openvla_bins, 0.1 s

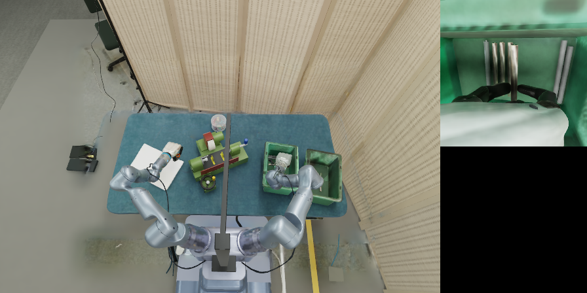R 353 117 1452, 0 61 79, 15 -78 61, 9, tips 1 107 99, -20 120 130, -26 79 87, -42 75 79, -59 69 78. L -247 58 1454, 19 49 85, 43 -82 38, 22, tips 2 93 115, 21 117 144, 30 69 105, 44 68 91, 58 62 77. Camera 1407, -2 -48 -88

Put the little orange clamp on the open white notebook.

129 131 133 128 128 128 0 128 128 128 128 128 128 128 128 128 128 128 128 128 128 128 121 133 134 129 124 132 0 128 128 128 128 128 128 128 128 128 128 128 128 128 128 128
